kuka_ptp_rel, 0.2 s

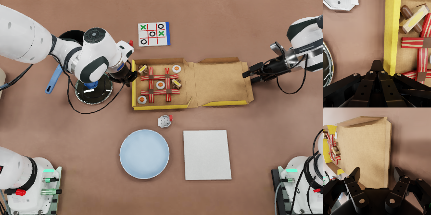R joints -34 24 38 -143 63 145 -58, 415 -355 35, -3 70 -71, 2 -71 -70, 75. L joints -14 23 -25 -137 6 164 -45, 394 176 36, 1 -17 -98, 4 -98 17, 0. Camera -108 16 1032, 36 1 -93, 0 -100 -1

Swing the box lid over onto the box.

R: GRIP(75.7)
L: PTP_REL {A1 0.02, A2 -0.06, A3 -0.05, A4 0.02, A5 -0.04, A6 -0.08, A7 0.00}
L: GRIP(0.0)
